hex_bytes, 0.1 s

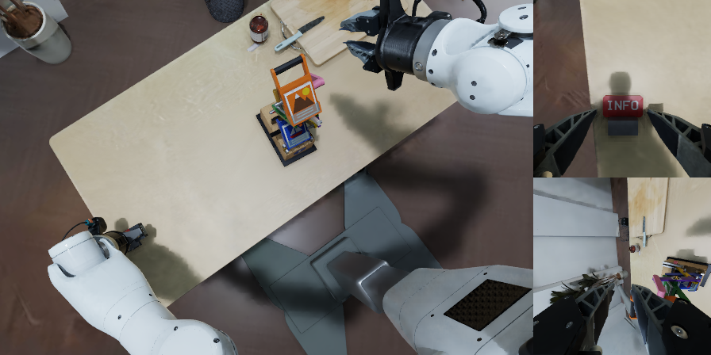R 133 482 318, -50 65 57, 31 75 -58, 24. L -381 886 -24, -8 99 15, 87 0 50, 78. Camera 903, 0 99 17, 100 0 0

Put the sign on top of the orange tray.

8367EA7F6805806806B327FD806808800800800003
